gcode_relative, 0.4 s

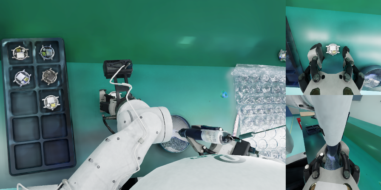R 187 -164 121, 53 85 -5, 85 -53 6, 29. L 298 11 12, 42 4 -91, 9 -100 -1, 61. Camera 144 205 865, 18 -30 -94, -6 -95 30

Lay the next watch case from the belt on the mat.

T1 G91 G1 X0.0 Y0.0 Z0.0 A0.0 B0.0 C0.0 S0.0
T2 G91 G1 X-0.7 Y0.7 Z2.3 A0.1 B0.2 C-2.3 S63.1
